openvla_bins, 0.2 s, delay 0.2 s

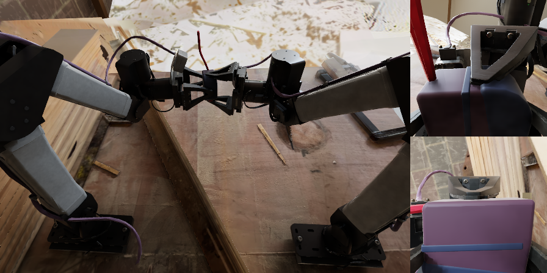R 16 -132 520, -97 -13 22, 5 73 68, 70. L 4 -137 522, 100 -8 5, 9 67 -74, 72. Camera 571, -2 -59 -81

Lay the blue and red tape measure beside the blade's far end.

128 127 129 128 129 129 83 126 128 127 128 128 128 254
